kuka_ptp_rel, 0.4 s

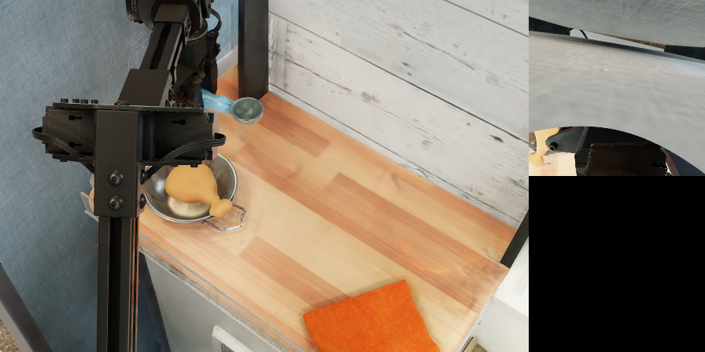R joints 37 46 -32 0 76 -67, 362 280 50, 0 -1 -100, 97 25 0, 20. Camera -2 -120 614, 46 39 -80, 64 -77 0

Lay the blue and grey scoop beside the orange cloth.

PTP_REL {A1 0.95, A2 -4.89, A3 9.42, A4 -0.05, A5 -4.33, A6 0.88}
GRIP(0.0)
